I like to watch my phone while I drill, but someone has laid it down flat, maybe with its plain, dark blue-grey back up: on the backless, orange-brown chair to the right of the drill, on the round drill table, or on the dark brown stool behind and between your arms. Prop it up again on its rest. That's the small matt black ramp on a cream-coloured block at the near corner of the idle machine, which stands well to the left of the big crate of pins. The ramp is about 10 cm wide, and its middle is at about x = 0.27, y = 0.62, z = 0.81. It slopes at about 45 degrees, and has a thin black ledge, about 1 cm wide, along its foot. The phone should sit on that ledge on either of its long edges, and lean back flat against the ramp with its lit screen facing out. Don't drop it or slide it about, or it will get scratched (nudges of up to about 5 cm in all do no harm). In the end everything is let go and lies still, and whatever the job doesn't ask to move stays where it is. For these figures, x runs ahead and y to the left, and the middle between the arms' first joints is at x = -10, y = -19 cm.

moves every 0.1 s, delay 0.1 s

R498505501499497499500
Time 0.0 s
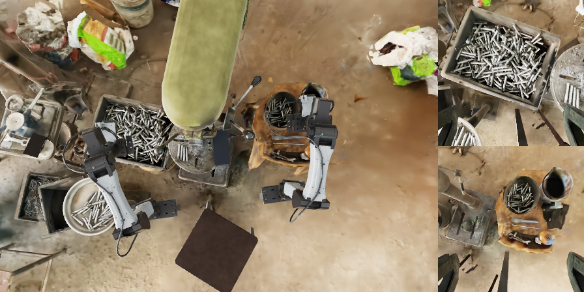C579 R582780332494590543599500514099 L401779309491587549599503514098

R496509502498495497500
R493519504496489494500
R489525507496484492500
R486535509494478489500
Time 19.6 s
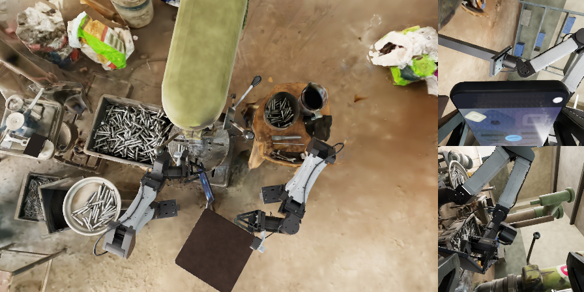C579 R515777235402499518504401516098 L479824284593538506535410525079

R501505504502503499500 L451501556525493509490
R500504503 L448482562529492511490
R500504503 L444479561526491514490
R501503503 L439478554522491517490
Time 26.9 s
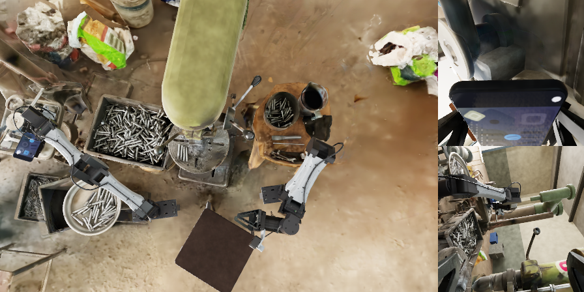C579 R516779237402499520504401514098 L288826329427568503565571475079

L508510502500501496490
L507508502500501496490
L505507502500501497490
L505506502
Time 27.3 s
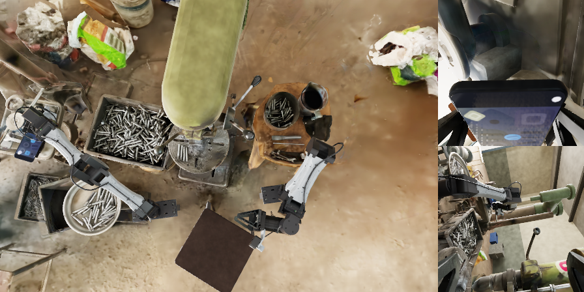C579 R516779237402499520504401514098 L289827328428569503566570475079

L504505502
L503505502
L503505502
L503504502
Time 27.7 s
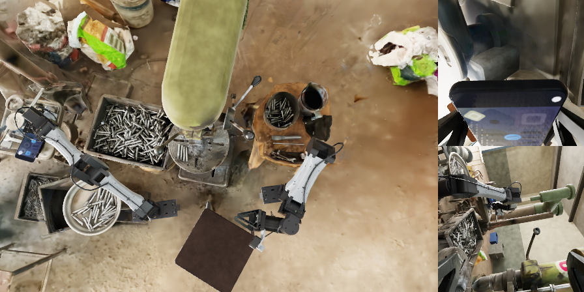C579 R516779237402499520504401514098 L289828328428569503567570475079

L503505502
L502504502
L502504502
L501503502
L501503502
L501503502
L501503502
L501503502
L501503502
L501502502
L501502502
L501502502
L501502502
L501502502
L501502502
L500502502
L500502502
L501502502
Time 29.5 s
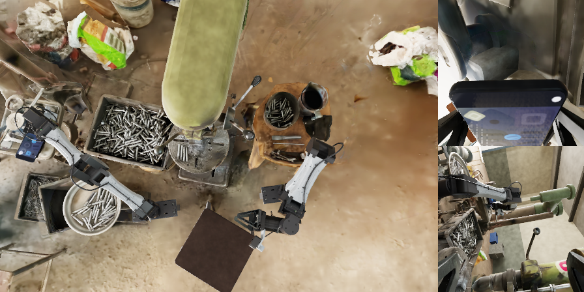C579 R516779237402499520504401514098 L290828328429570503567570475079

L500502501
hold
hold
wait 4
L500501501500500500520
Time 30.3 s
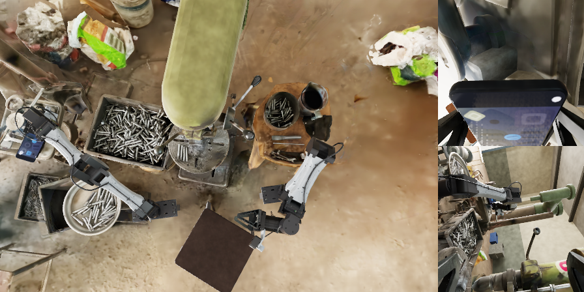C579 R516779237402499520504401514098 L290828328429570503567570475079

L500501501500500500520
L500501500500500500517
L496493494499497503500
L494487491499496504500
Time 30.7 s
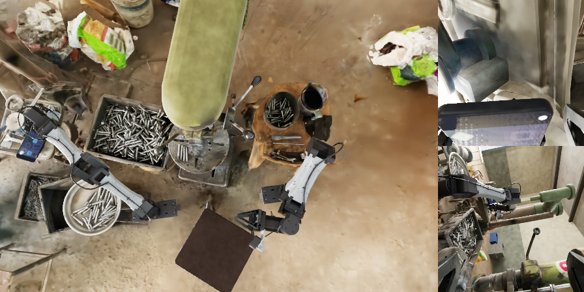C579 R516779237402499520504401514098 L292832331432573507569567473098

L494488491499496504500
L496486492499497503500
L497484492499497503500
L499482493500497503500
L500480493500497503500
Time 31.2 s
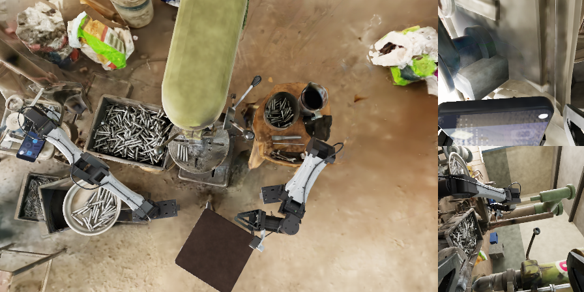C579 R516779237402499520504401514098 L292832330431572505569567473098

L501478493500498503500
L502476493500498503500
L505472492500498503500
L507468491501498503500
L512459489501498503500
L517452488501498503500
L518447488501498503500
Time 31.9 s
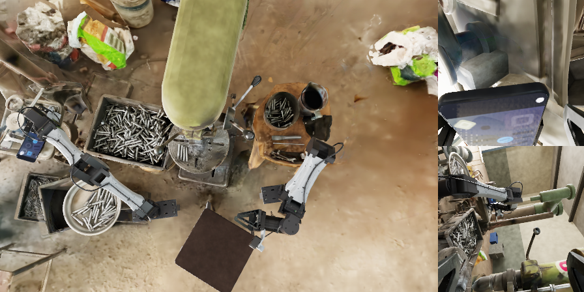C579 R516779237402499520504401514098 L294828328432573504570566472098

L518445489502498504500
L513451493503498505500
L510457495504498505500
L506465496504498505500
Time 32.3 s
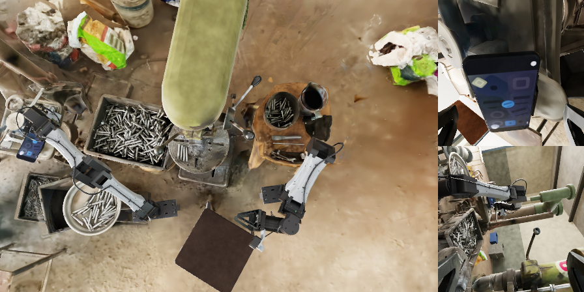C579 R516779237402499520504401514098 L299820326432573503570566472098

L504470497503498504500
L503472497503498504500
L502471498504498505500
L501470499504498506500
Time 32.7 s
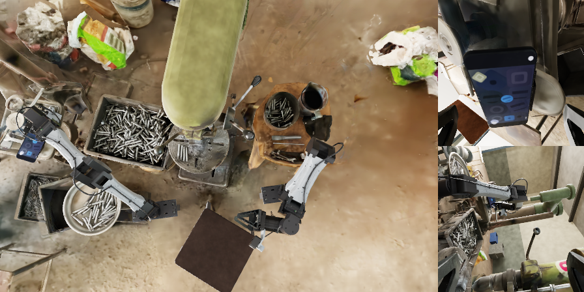C579 R516779237402499520504401514098 L300820325433574503571565471098

L501470499504498505500
L500472500504498505500
L500480501503499504500
L499488501502499502500
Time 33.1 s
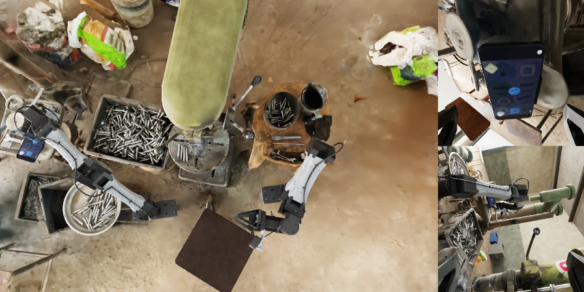C579 R516779237402499520504401514098 L300814324430572503569568474098

L499494501
L499497501
hold
hold
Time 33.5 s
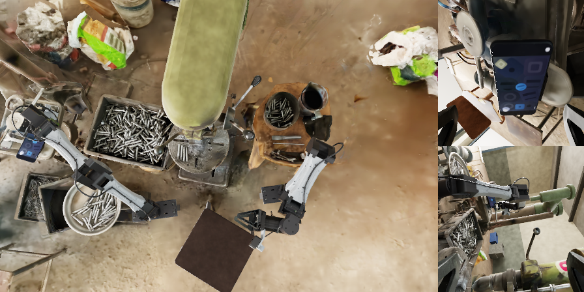C579 R516779237402499520504401514098 L300812325429571504568569476098

hold
L500502500
L500503500
L500503500
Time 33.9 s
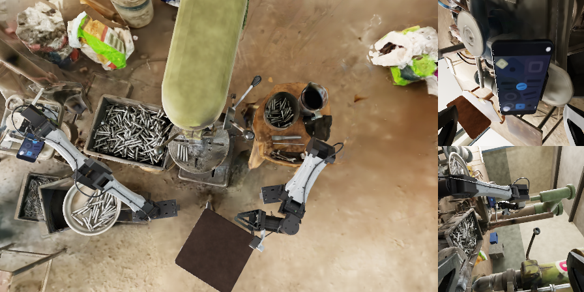C579 R516779237402499520504401514098 L300812325429571504568569476098

L500503500
L500503500
L500503500
L500503500
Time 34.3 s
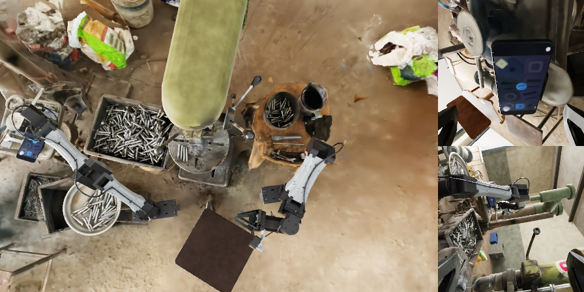C579 R516779237402499520504401514098 L300812325429571504568569476098

L500503500
L500503500
L500503500
L500503500
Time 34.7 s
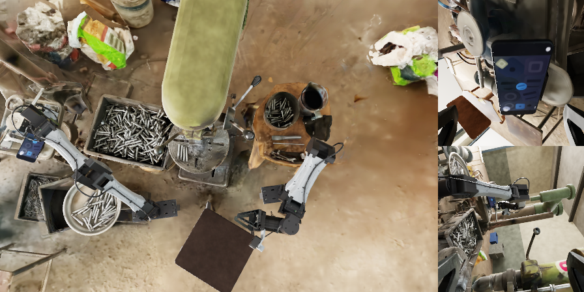C579 R516779237402499520504401514098 L300812325429571504568569476098

L500502500
L500503500
L500502500
L500502500
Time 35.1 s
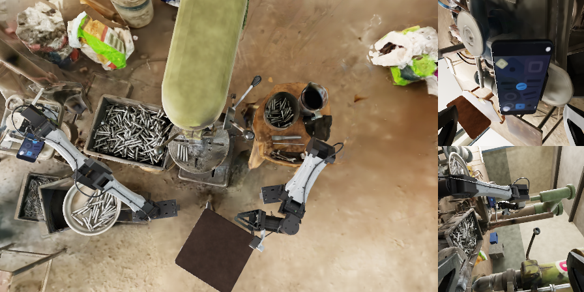C579 R516779237402499520504401514098 L300812325429571504568569476098

L500502500
done
